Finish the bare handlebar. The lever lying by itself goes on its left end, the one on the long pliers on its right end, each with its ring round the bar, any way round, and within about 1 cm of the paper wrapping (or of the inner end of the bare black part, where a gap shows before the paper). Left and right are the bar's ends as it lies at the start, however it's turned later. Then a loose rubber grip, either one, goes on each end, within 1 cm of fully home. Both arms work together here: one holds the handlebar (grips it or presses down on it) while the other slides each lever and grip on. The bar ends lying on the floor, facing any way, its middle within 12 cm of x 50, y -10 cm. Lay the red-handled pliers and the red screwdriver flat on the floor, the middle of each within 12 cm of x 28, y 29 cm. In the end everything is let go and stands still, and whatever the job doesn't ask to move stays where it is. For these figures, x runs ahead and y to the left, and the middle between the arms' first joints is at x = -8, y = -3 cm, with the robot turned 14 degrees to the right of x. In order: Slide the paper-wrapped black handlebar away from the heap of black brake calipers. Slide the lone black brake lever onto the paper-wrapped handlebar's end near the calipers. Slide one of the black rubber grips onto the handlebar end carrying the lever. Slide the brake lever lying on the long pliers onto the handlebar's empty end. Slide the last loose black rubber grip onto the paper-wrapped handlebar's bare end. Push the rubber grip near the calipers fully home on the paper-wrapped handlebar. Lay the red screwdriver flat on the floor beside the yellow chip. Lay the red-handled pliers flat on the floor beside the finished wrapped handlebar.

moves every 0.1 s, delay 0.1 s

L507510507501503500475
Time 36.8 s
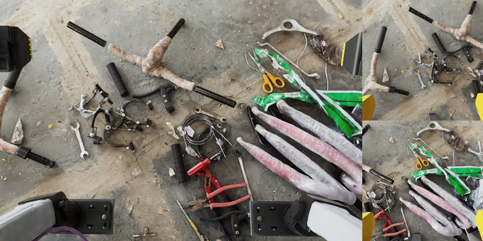C575 R580605307500588547600501500093 L423605309501588548600499499093

L513521514502506501475
L526540522504511501487
L535547528508514502500
L539550534512515502500
L539547542516515502500
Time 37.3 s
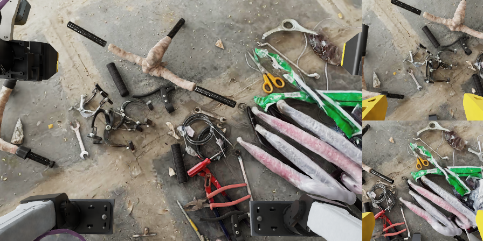C575 R580605307500588547600501500093 L434627313509590542599498483069

L538545547518513502500
L539544551518512501500
L539547553517511500500
L540551554516511500500
L541552552516510500500
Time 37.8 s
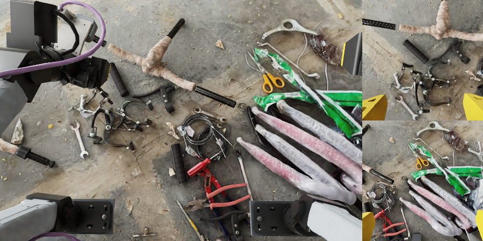C575 R580605307500588547600501500093 L450653325517586547594501465069

L543549552517510499500
L542549553517508498500
L541549553517507498500
L537552552516506498500
L534554551515505498500
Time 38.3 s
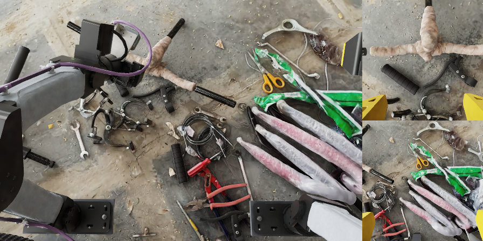C575 R580605307500588547600501500093 L466681338523583551588504453069

L527551552513502498500
L523545556514501497500
L518527551514500497500
L514515541512500497500
L510501528510500498500
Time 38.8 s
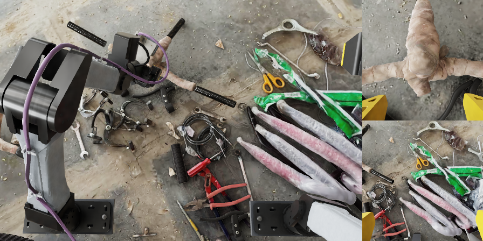C575 R580605307500588547600501500093 L472704349524581554587506452069

L508495521508500498500
L506494515506500499500
L505496512504500499500
L505497510504500500500
L504498510503500500500
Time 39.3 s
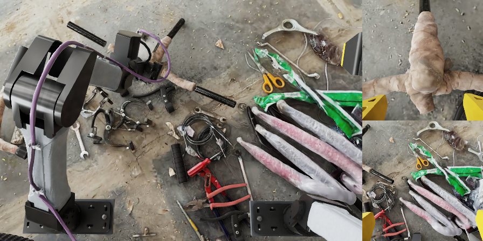C575 R580605307500588547600501500093 L474704353526577558588507452069

L503499507
L502499505
hold
hold
hold
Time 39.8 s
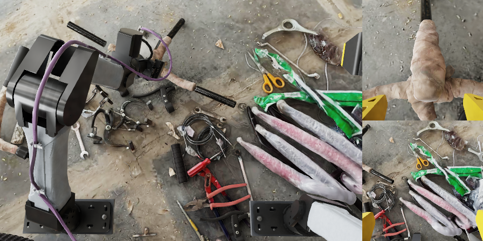C575 R580605307500588547600501500093 L474704355526576560588508452069

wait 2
L502505503
L503509506
L506517512
L507523515
L508524517
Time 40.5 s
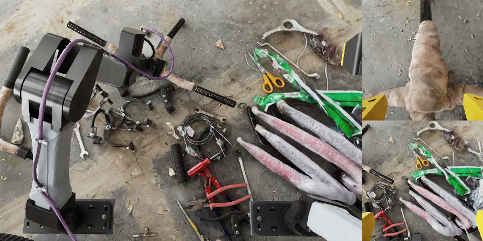C575 R580605307500588547600501500093 L476709359526576560587508452069

L508523516
L506517512
L504511509
L501505504
L500502502
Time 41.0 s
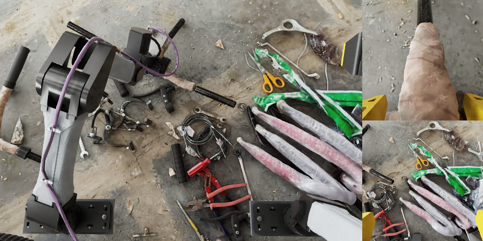C575 R580605307500588547600501500093 L479716364526576560587509452069

hold
hold
L499502499
L499502499
L499502499
L499501499
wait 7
L499501499500501500460
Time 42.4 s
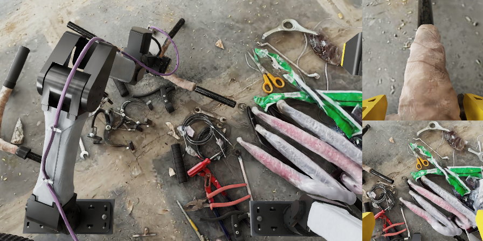C575 R580605307500588547600501500093 L479716364526576560587508452069

L499501499500501500460
L500501499500501500460
L500501499500501500460
L500501499500501500460
L500501499500501500460
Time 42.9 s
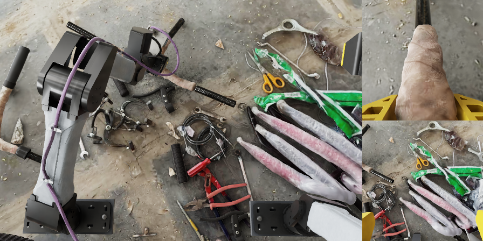C575 R580605307500588547600501500093 L479716364526576560587508452046

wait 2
L500490499
L500479499
L505477505500497500490
L510473510499494500490
L515474517499491500490
L520474524500487500490
L525474530502485499490
L527474536505485497490
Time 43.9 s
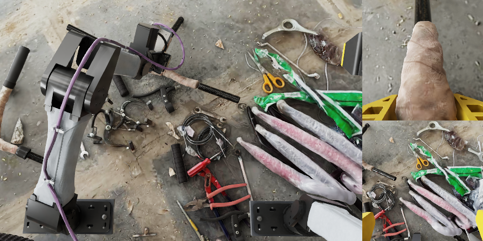C575 R580605307500588547600501500093 L481716365519581556590509457046

L528474538507485496490
L526474537507484496490
L526475537507484496490
L526475537508484497490
L525475536508484497490
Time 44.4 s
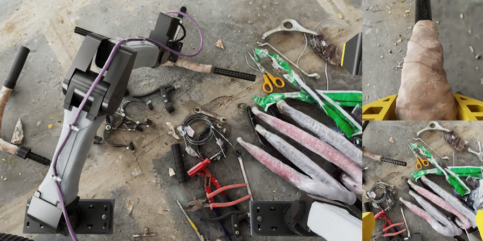C575 R580605307500588547600501500093 L490716374510581558595509471046

L524475534508484497490
L518475526507487497490
L514480522507489497490
L512483519507490497490
L511483518507492497490
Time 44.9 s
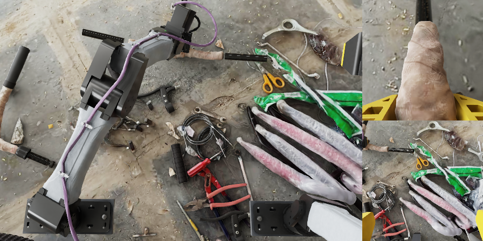C575 R580605307500588547600501500093 L496716381502580560598510483046

L508488514507494497490
L505491510506495498490
L505492509506496498490
L504494509506496498490
L503497508506496498490
L502499507506496498490
L501501506506496498490
L501503505506496498490
L501503506506496498490
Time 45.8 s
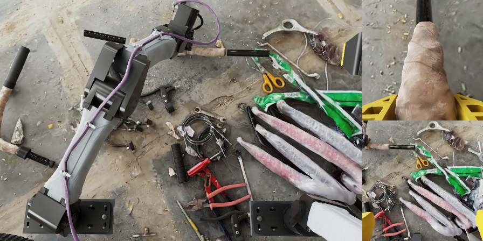C575 R580605307500588547600501500093 L497716383501579561599510486046

L501503505505496498490
L501503505505496498490
L501503505505496498490
L501503505505496498490
L501503505505496498490
L501503505505496498490
L500503505505496498490
L500502502502498499518
L500500500500500500518
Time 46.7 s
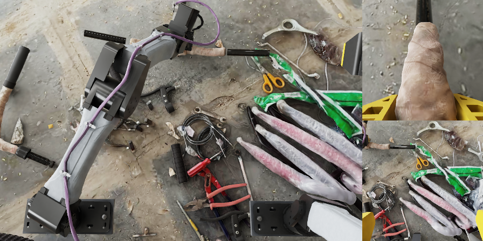C575 R580605307500588547600501500093 L497716383501579562599510486046

L500490491500500500516
L499480482
L498462464497507505500
L501438455497516509500
L500439453494528516500
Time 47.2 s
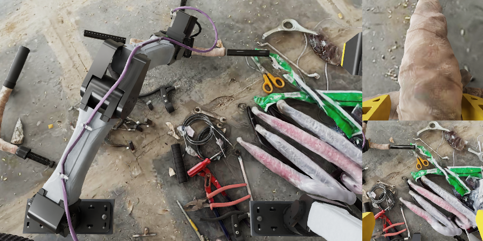C575 R580605307500588547600501500093 L494716374500581558598512483062

L501445461494537520500
L499461467492543522500
L494479462488546525500
L492489458486549525500
L491490456485551525500
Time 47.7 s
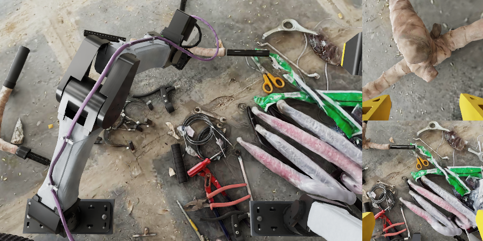C575 R580605307500588547600501500093 L492705359503588548572532438062

L491485458485553522500
L492481460486553519500
L492480460486554517500
L492482457486555516500
L491485455485556514500
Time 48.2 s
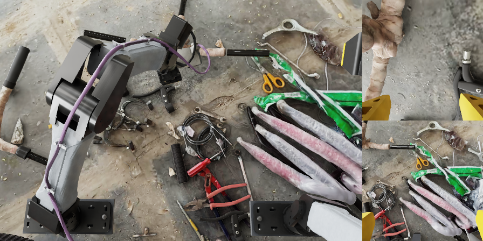C575 R580605307500588547600501500093 L490705347504595532520531407062

L490486454484556513500
L489486453483557510500
L489486453483557508500
L489492453483557506500
L489498454483556505500
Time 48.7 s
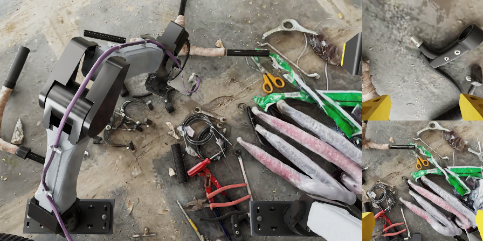C575 R580605307500588547600501500093 L487705333505599512448512416062

L494518466485545503500
L499537477486534502500
L500543484488522502500
L501540487490513501500
L501517490494507500500
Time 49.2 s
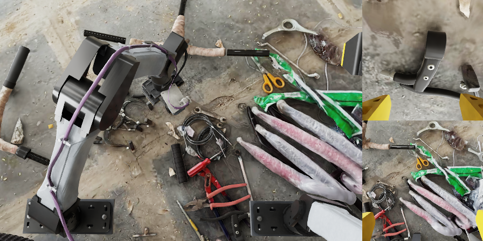C575 R580605307500588547600501500093 L486719327502600498419500441062

L505500497497504498500
L505494498498503498500
L503495496497502498500
L501496493496502499500
L501496492495502499500
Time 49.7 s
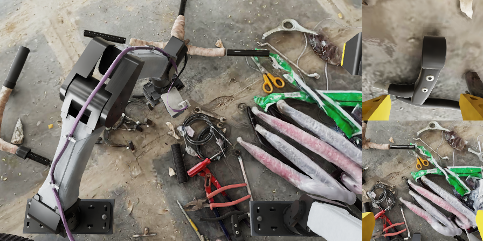C575 R580605307500588547600501500093 L487720328503600499418502443062

L500496492496501500500
L499496493496501500500
L497498492496500501500
L497498494497500501500
L499497497
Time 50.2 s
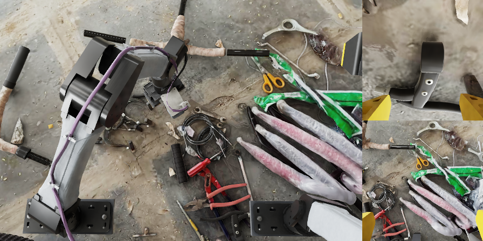C575 R580605307500588547600501500093 L487720327504600495417501444062

L500498500
L500498501
L501498502
L500498502
L500498502
L500498502
L501498501
L501498501
L501499501
L500499502
L500499502
L500499501
L501499501
hold
L499503499501501500487
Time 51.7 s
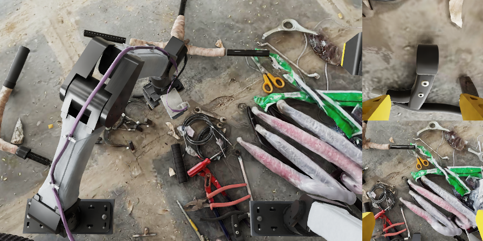C575 R580605307500588547600501500093 L487720326504600494417500444062

L497507497500502500487
L497512496500502500492
L497516496
L497520495
L497524494
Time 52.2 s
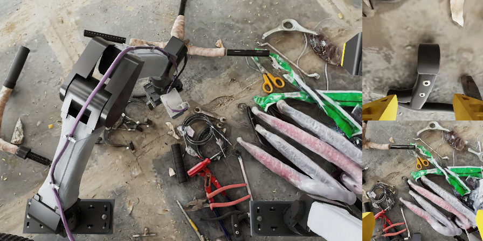C575 R580605307500588547600501500093 L487720327504600495416501445049

L496524493
L495527491
L494529490497501502500
L495530490498501502500
L496529492
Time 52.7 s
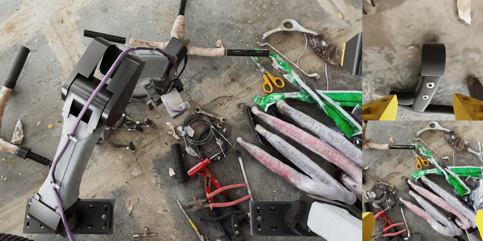C575 R580605307500588547600501500093 L487722327505600496416502445049

L497528495
L497526496
L497523497
L498519498
L498517498
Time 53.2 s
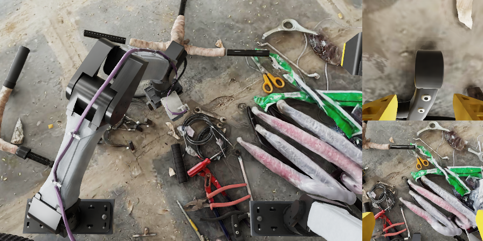C575 R580605307500588547600501500093 L487725326504600495416501445049

L498517498
L497515497
L497510497
L497506496
L497502497
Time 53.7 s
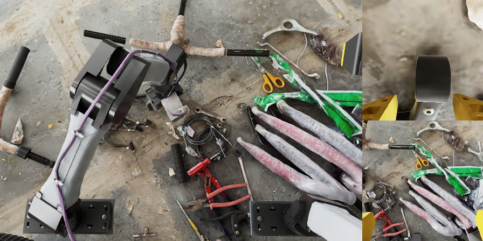C575 R580605307500588547600501500093 L487729327505600496416501445049

L497501497
L497501497
L497501497
L497501497
L497501497
L498501497
L498501497
L498501497
L498501497
L498501497
L498501497
L498500497
L499500497
L499500497
L498500498
L498500498
L499500498
L500500498
hold
L499500499499499500460
L499500499499500500460
L501500500500500500472
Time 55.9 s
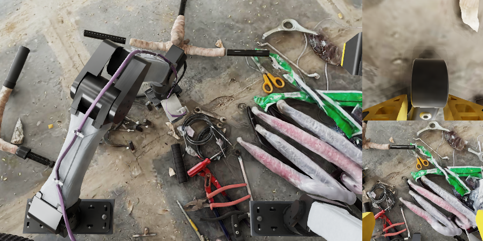C575 R580605307500588547600501500093 L486730326503600495416500446025

L502499502500499499481
L502499502500499499481
L502499502500499499481
L503499501
L502499501
L502499502
L502499502
L502499501
L502499501
L502499501
L502499501
L502499501
L502499501
L502500501
L502499501
L502499501
L502500501
L502500501
L502500501
L501500501
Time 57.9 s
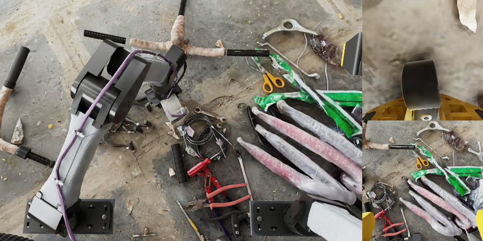C575 R580605307500588547600501500093 L486730326503600494416499446020

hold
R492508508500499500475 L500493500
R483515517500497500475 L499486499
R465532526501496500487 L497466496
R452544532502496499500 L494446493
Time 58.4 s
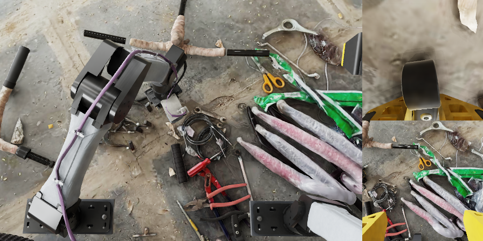C575 R576607308497588547600501504069 L486729325503600494416499446020

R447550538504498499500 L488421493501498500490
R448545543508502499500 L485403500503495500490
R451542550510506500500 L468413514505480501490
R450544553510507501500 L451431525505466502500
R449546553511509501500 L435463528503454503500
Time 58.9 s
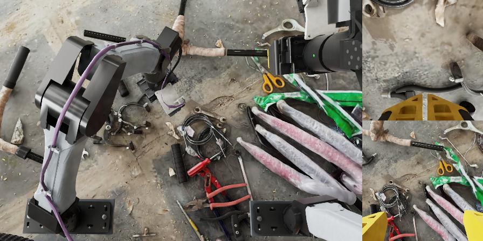C575 R550631321493589545599500514069 L481701327507600497426503433000

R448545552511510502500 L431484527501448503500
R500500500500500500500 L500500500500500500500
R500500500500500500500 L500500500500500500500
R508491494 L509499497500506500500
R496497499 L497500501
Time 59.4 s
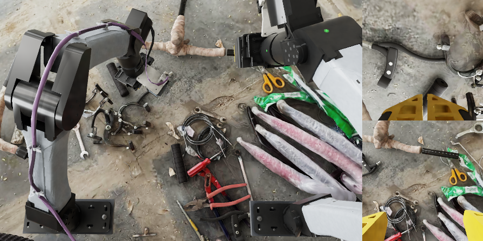C575 R542641328494589546599500512069 L471699331508600496446501416000

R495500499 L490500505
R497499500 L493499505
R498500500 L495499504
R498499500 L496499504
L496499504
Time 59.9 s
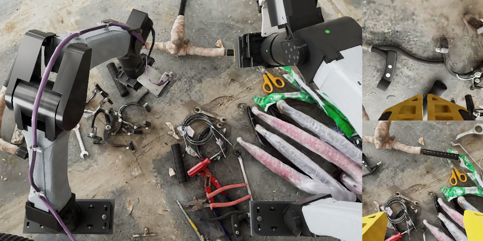C575 R542640327494589546599500513069 L470699331509600495447501415000

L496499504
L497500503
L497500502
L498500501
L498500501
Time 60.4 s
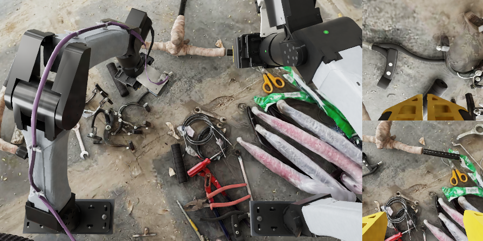C575 R541640327493589546599500513069 L470699331508600496447501415000

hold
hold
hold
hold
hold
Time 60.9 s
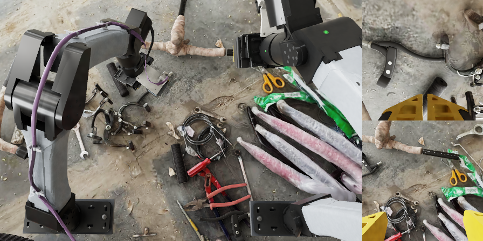C575 R541640327494589546599500513069 L469699332507600496447501415000

L501500502501492501540
L502500503501484501540
L503500506502468503528
L506500509502455503505
L507500512504447503500
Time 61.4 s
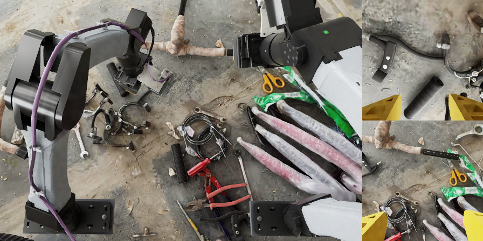C575 R541640327494589546599500513069 L469699332505600497461500408042

L509501514505442503500
L510502513505440502500
L511502514507439502500
L510501515508438501500
L510500516509438501500
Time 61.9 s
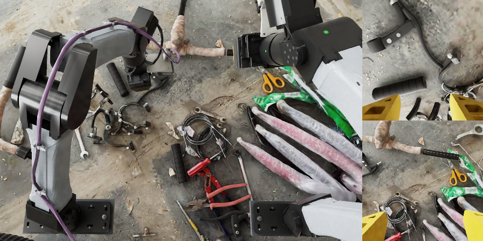C575 R541640327494589546599500513069 L470699335500600502526502403043

L511500517510438499500
L510501517511438499500
L510501516512438498500
L510501517513438498500
L511500518514438497500
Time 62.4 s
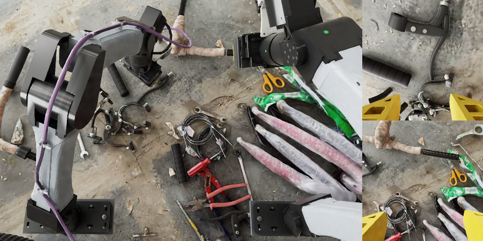C575 R541640328494589546599500513069 L472700338493599508582510444043

L511500519515438496500
L510500519516439496500
L510501519517439495500
L509507520518439495500
L508512522519439494500
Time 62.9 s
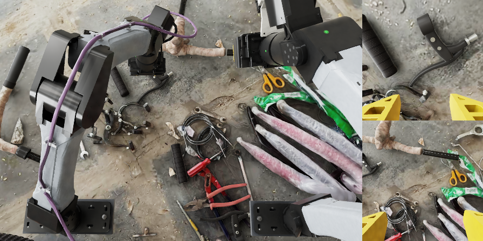C575 R541640328494589546599500513069 L473701341487598513599512512043

L503533525517450495500
L498550528515461496500
L497549525512475497500
L497538521510485498500
L499514521510490498500
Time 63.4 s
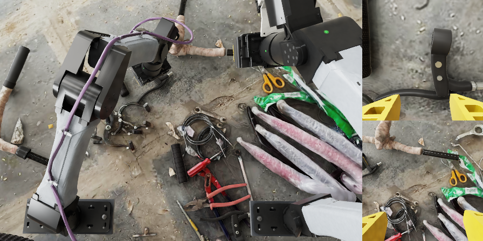C575 R541640328494589546599500513069 L473719344481597514581508558043

L502499524511493498500
L504494521510495498500
L503496516508496499500
L502497513507496500500
L502497512506496500500
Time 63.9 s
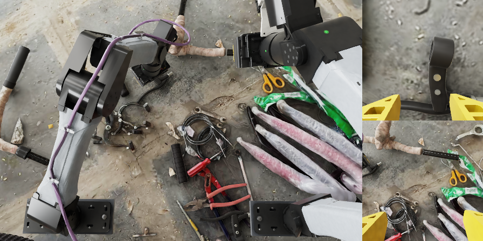C575 R541640328494589546599500513069 L473720347482597517579504561043

L502497511505497500500
L502498508504498500500
L501501503
L500502499
L500502498
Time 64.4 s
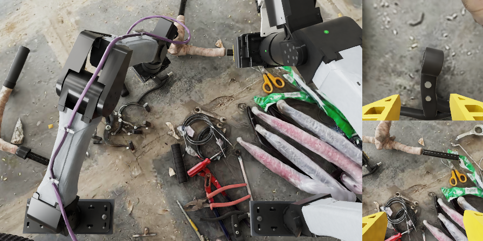C575 R541640328494589546599500513069 L473718350481596522577500564043

L500502497
L500503497
L500502497
L500502497
L500501498
L499500498
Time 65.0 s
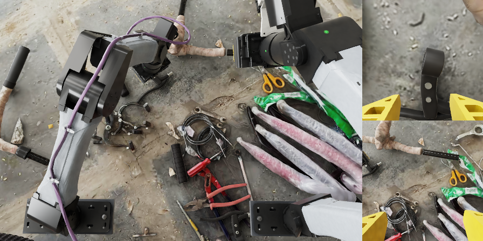C575 R541640328494589546599500513069 L473719350481596522577501564043

L499501498
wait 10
L502504497499501499500
L504508495
L503512495
L502515497499501498500
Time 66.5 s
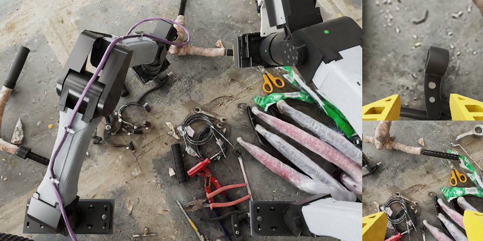C575 R541640328494588546599500513069 L472720349481596521577502564043

L502517499
L502516501
L503511502
L504508505
L505509506500502497500
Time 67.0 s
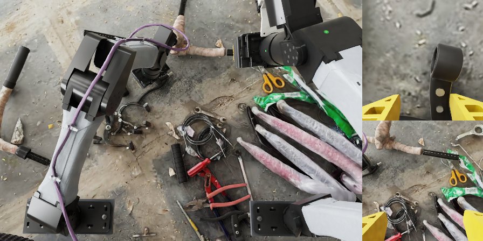C575 R541640328494588546599500513069 L472725348480596520577503564043

L504511506500502497500
L504513507
L503512508
L504506512
L505500513502501497500
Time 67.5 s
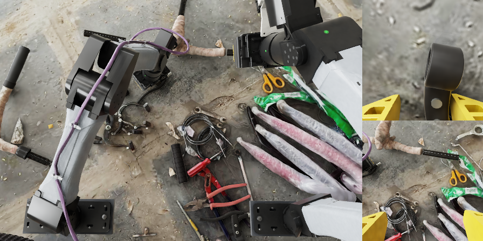C575 R541640328494588546599500513069 L472730348481596519577503563043

L504497511502501497500
L503498508
L503498508
L503498507
L503498507
L503498507
L502498506
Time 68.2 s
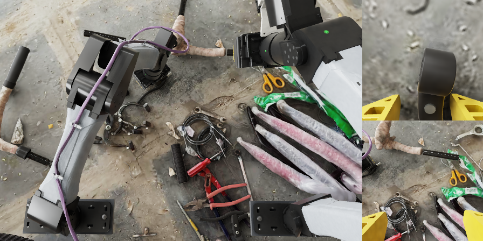C575 R541640328494588546599500513069 L473729350482596520578501563043

L501500503
hold
hold
hold
hold
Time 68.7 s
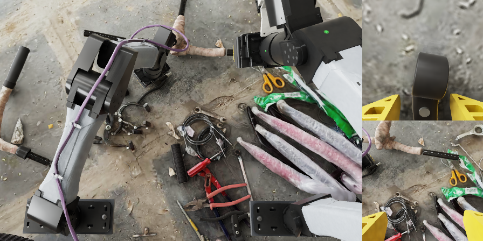C575 R541640328494588546599500513069 L473730350483596520578500563043

hold
L501499501500500500460
L501499500500500501460
L500499500500500501479
L500500499500500501481
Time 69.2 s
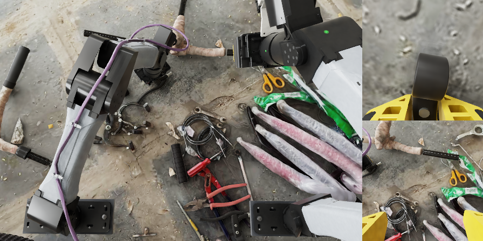C575 R541640328494588546599500513069 L473729351483596521578500562020

L500500499500500500481
L500500499500500500481
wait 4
L500499501
L500499504
L501497510
L501496515
L499486512
L495477505
L491460497497500501490
